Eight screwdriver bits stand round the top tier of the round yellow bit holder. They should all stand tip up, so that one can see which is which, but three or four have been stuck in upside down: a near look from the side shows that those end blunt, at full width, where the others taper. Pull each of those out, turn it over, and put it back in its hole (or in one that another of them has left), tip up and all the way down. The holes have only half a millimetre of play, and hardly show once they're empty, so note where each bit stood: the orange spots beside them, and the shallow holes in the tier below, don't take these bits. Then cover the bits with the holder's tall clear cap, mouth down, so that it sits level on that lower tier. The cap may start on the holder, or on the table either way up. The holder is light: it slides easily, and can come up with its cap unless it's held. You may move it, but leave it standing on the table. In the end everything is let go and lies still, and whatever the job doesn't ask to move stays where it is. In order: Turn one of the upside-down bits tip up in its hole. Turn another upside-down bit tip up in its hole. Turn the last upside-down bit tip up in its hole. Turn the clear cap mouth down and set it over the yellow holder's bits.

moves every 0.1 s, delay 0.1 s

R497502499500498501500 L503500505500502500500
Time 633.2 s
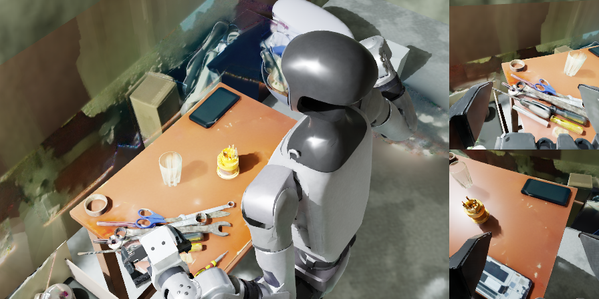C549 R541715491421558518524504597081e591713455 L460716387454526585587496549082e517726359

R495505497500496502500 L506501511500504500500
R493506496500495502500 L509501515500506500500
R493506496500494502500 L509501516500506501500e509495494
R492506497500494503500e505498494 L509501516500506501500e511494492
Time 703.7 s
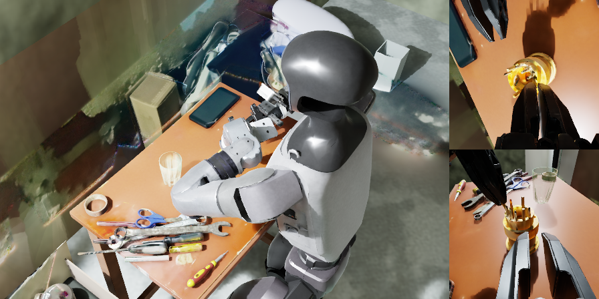C549 R507745476422520441440502580012e566709478 L502744461500589545539542418002e481711408

L499501502487504490498
L499501503483502490498
L497501503480499490498
L496502502480499491498
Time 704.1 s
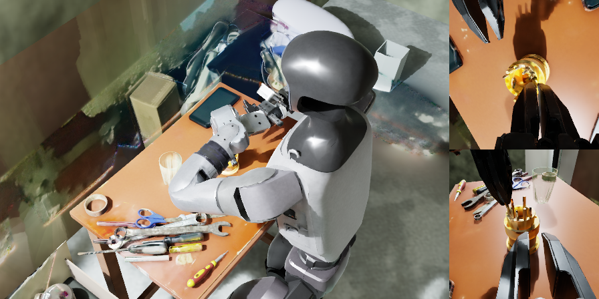C549 R507745476422520441440502580012e566709478 L501744461511595530539523411002e480708410

L498501502482499491498e501478518
L498501502483499491498e501477517
L500501501489499494498
L501502501495500496498
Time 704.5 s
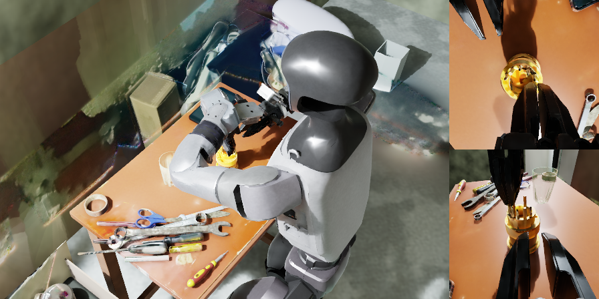C549 R507745476422520441440502580012e566709478 L501745462519598511541502409002e480702415

hold
hold
L500499501
L500498501
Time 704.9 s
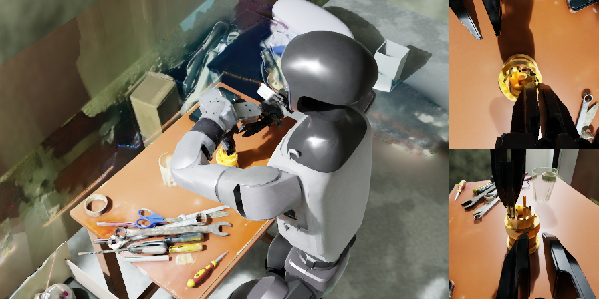C549 R507745476422520441440502580012e566709478 L501745462522597506541497409002e481702417

L500498501501500500514
L500499501501500500508
L500499502
hold
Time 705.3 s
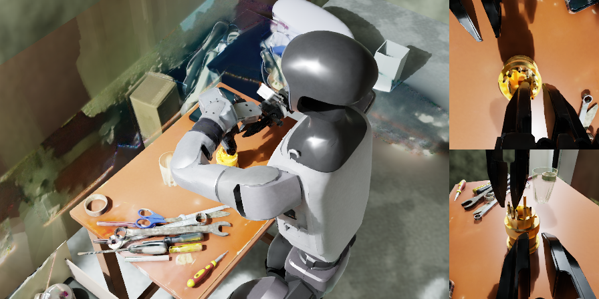C549 R507745476422520441440502580012e566709478 L501745462523597507541497409010e481701417

hold
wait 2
L500493500
L500487500
L501486500e495483503
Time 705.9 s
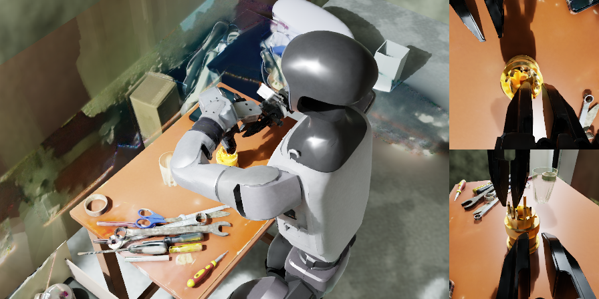C549 R507745476422520441440502580012e566709478 L501745462522597507541498409010e481701417

L501489501499506500500e496481504
L501492502498512501500
L502495504499516502500
L501495506499516502500
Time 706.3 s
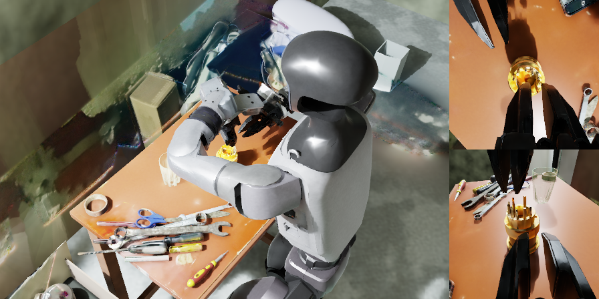C549 R507745476422520441440502580012e566709478 L501739464521598506532499405010e480695419

L501497506499515502500
L500498506499513502500
L499499505500510502500e503487506
L498499503500507501500e502486504
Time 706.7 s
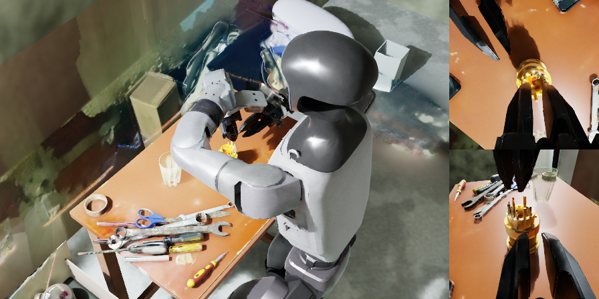C549 R507745476422520441440502580012e566709478 L502738466519598502515500401010e482692421

L499501502499507500500
L499504502499507500500
L498503504499508502500
L498502504500507502500
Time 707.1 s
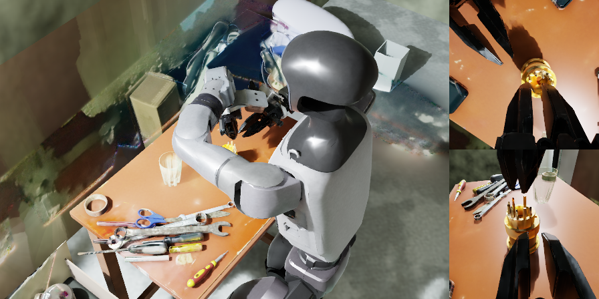C549 R507745476422520441440502580012e566709478 L502738468519598501505500400010e483689423

L498504502500504501500
L496505500
L498506500e501495501
L498507499e501495502
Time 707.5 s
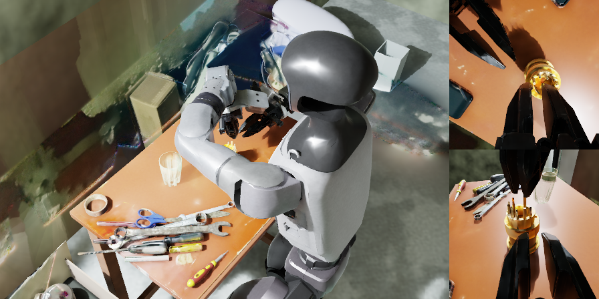C549 R507745476422520441440502580012e566709478 L503739468518598500499501400010e484689424

L498508498
L498508498
L498505499
L499504499
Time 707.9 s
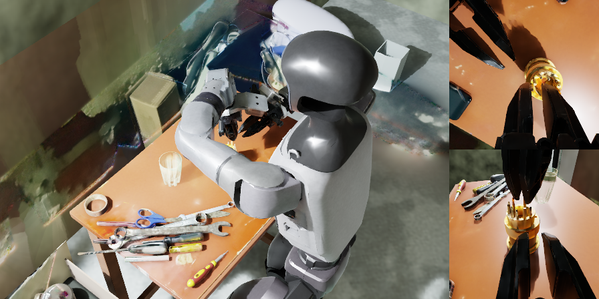C549 R507745476422520441440502580012e566709478 L502740468517599500499500400010e484688424

L499503499
L499502499
L499502498
L499502499
L499502499
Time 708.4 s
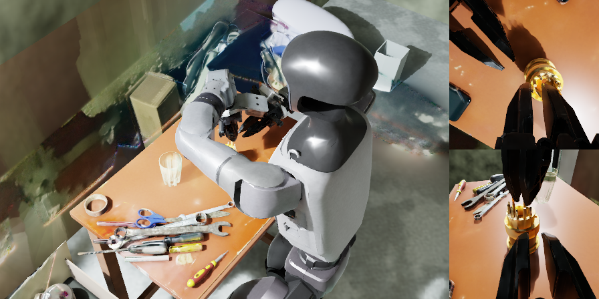C549 R507745476422520441440502580012e566709478 L502741468517598500499500400010e484688424

L498501499
hold
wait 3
L497500501499503500500
L496500501499506500500
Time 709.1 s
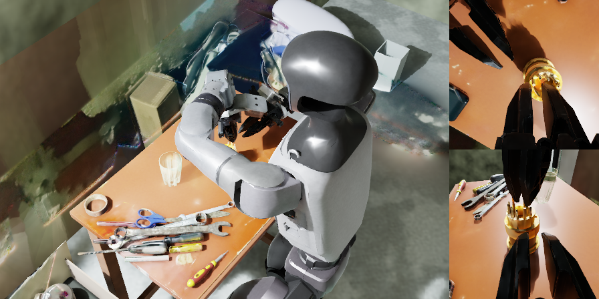C549 R507745476422520441440502580012e566709478 L502741468517598500500500400010e484688424

L497503501500506500500
L498505500500504501500
L500508500
L499509500
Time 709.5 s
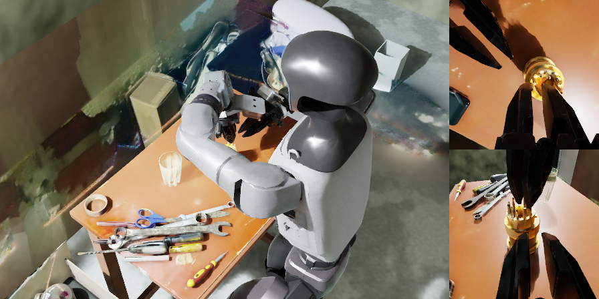C549 R507745476422520441440502580012e566709478 L501742468518598498495499400010e484689424

L499507500
L499504501
hold
hold
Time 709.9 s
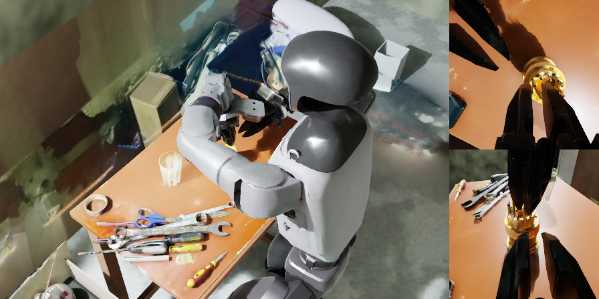C549 R507745476422520441440502580012e566709478 L501744468518598498495499400010e485690424

hold
hold
hold
hold
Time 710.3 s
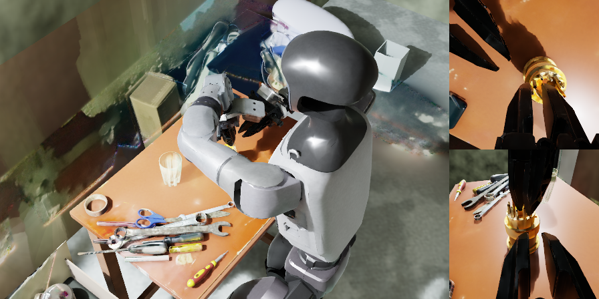C549 R507745476422520441440502580012e566709478 L501745468518598498494499400010e485690424

hold
L500500500500500500490
L501500500500500500490
hold
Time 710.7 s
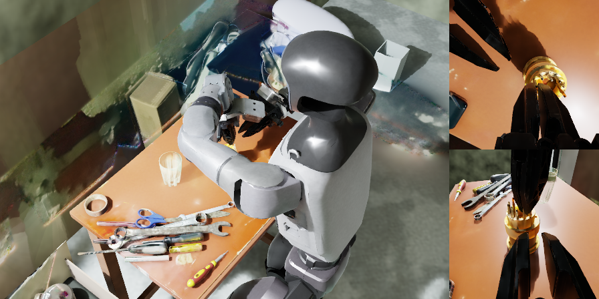C549 R507745476422520441440502580012e566709478 L501745468517598498494499400002e485690424

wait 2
L500494500
L500488500
L500486500
L500484501e498485500
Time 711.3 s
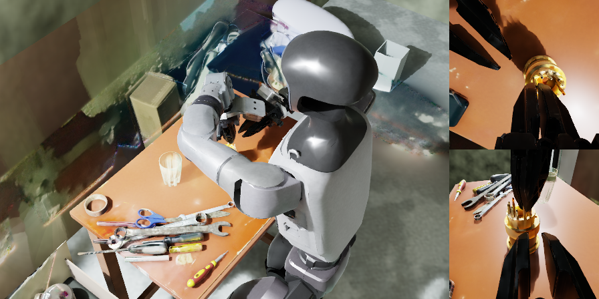C549 R507745476422520441440502580012e566709478 L501743468516599498494499400002e485689424

L500483501e498483500
L500482500
L500488499
L500493499
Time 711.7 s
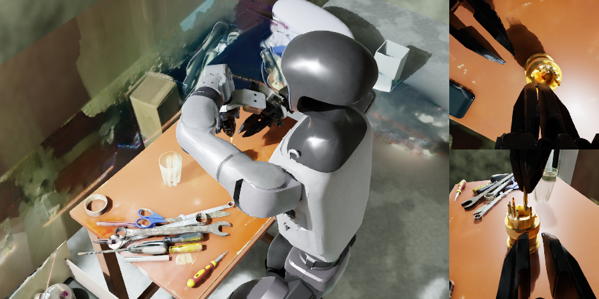C549 R507745476422520441440502580012e566709478 L501738469516599498494499400002e485685425

L500496500
L499497500
L499497501
L499497501
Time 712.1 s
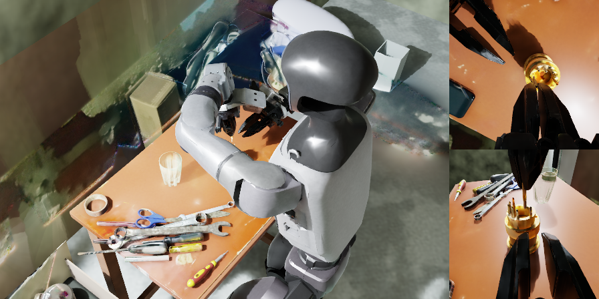C549 R507745476422520441440502580012e566709478 L501737468517599498493499400002e484684424

L500497501
L500498501
hold
hold
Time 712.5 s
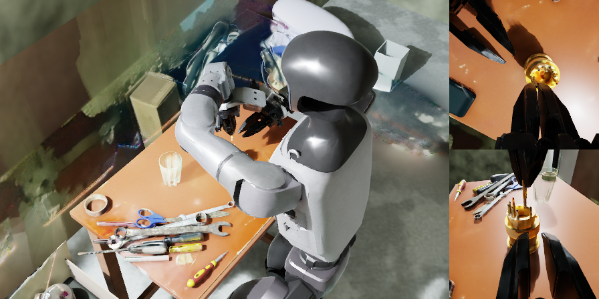C549 R507745476422520441440502580012e566709478 L501737469517599498494499400002e484684424

hold
hold
R501496498502498503500 L500497498505498493499
R501492497504496506500 L501494496509495487499
R502489495505495509500 L504494493512494483499
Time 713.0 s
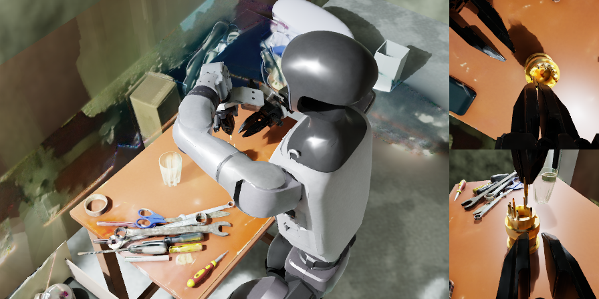C549 R507745475422520440439500579012e566709478 L500736468521598501496502400002e482684422

R502489495506495510500 L509496492512495482499
R502489493506495510500 L507496492512495482499
R503490492506495510500 L508495492513495482499
R503491491505495510500 L508494492513496481499
